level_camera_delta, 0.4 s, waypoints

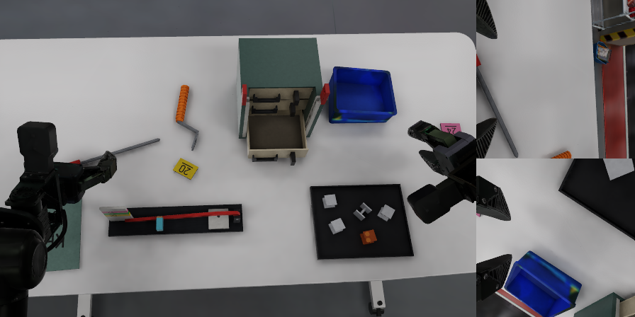R 394 789 367, -12 79 60, -58 -54 60, 46. L -277 812 352, 4 66 75, 100 0 -6, 96. Camera 858, 3 92 38, 100 -4 0

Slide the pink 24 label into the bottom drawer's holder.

R547509509500469470502
